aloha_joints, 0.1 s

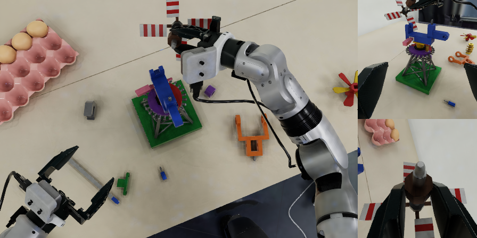R joints -69 -35 18 19 -12 8 47, 448 -50 231, 69 63 -35, 57 -18 80, 24. L joints -34 93 -52 -5 -87 -31 -44, 284 162 195, 51 -86 -6, -86 -51 0, 81. Camera 141 53 829, 26 -9 -96, -33 -94 0
[-0.601, 1.631, -0.915, -0.085, -1.517, -0.544, -0.769, 0.99, -1.211, -0.617, 0.318, 0.329, -0.217, 0.143, 0.824, 0.29]

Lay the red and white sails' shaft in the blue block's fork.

[-0.601, 1.631, -0.915, -0.085, -1.517, -0.544, -0.769, 1.00, -1.310, -0.618, 0.393, 0.409, -0.253, 0.018, 0.883, 0.00]
